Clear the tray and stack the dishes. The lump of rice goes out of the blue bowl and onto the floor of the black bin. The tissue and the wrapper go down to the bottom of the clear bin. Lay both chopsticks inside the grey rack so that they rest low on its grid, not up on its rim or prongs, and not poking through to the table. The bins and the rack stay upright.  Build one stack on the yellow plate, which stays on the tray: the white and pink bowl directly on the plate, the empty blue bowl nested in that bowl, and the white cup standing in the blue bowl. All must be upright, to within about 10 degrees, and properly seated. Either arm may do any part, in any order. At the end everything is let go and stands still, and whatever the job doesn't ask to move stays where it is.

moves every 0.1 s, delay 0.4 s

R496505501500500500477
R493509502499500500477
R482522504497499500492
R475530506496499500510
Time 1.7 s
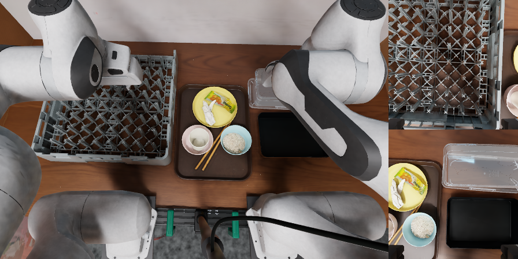C571 R573648331502600504600498503079e575564214 L446647331500600502600500501079e449564215

R465542508493498499500
R461547509490497499500
R458550511485496499500
R458549512482496499500
R458548512480495499500
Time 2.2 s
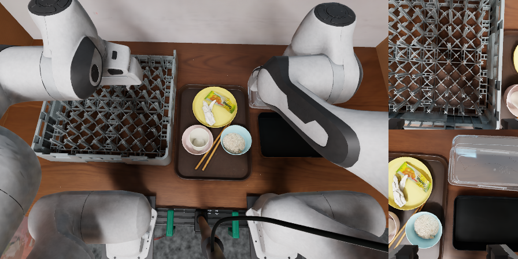C571 R565657332502600499600498505055e574562224 L446647331500600502600500501079e449564215

R457548511480494498500
R458548511482495498500
R459548511483496498500
R464543510488497499500
R467538510491498499500
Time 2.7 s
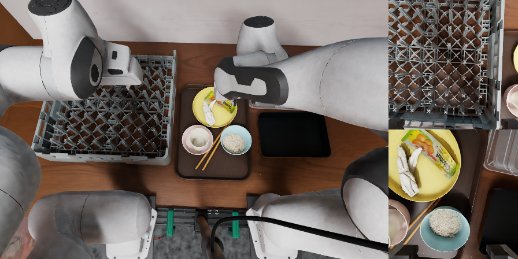C571 R544684336507595470599498515055e568560262 L446647331500600502600500501079e449564215

R475528507495498499500
R479524506496499499500
R487515505
R492510503
R497503501
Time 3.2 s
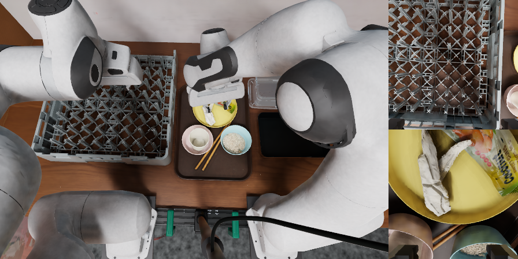C571 R525707340511585449598500521055e559573294 L446647331500600502600500501079e449564215

R498501500
hold
hold
hold
R500506501
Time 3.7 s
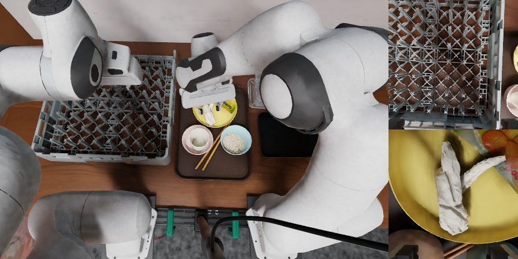C571 R520712341512584447598500522055e556580301 L446647331500600502600500501079e449564215

R499511501
R499521501
R499527502
R501525502
R503519502
R503509501
R501506501
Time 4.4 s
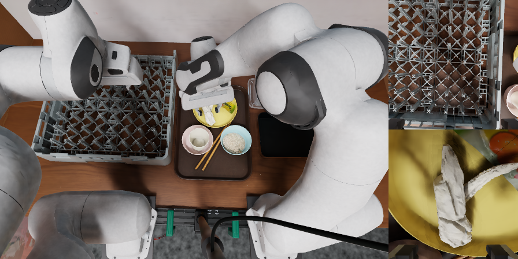C571 R519718341512584447598500522055e555583303 L446647331500600502600500501079e449564215

R500503500
hold
hold
hold
R501500501500499500460
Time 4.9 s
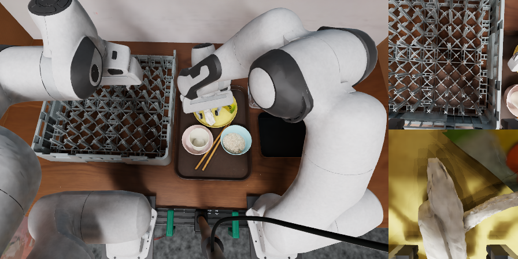C571 R520726341512584447598500521055e554587307 L446647331500600502600500501079e449564215

R500500500500499500460
R500499500500500500460
R500499500500500500476
R500494500500500500476
R500489499499500500476
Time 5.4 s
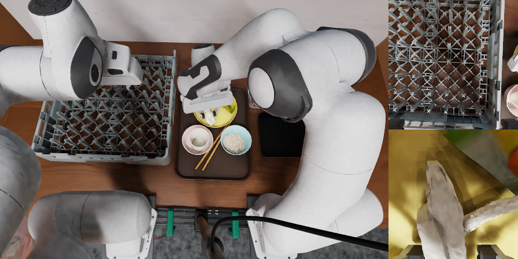C571 R520726342512584447598500522032e554588308 L446647331500600502600500501079e449564215

R500478499
R500471500
R500476499
R500486499
R500498498
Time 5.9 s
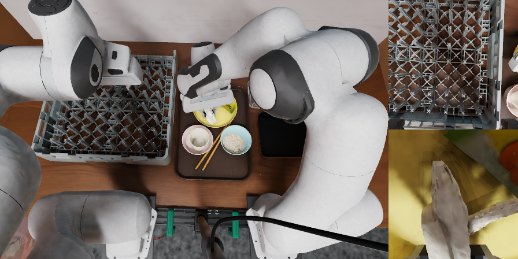C571 R520723342513584447598499522024e554586306 L446647331500600502600500501079e449564215

hold
hold
hold
R505497502501499501490
R511495504501498501490
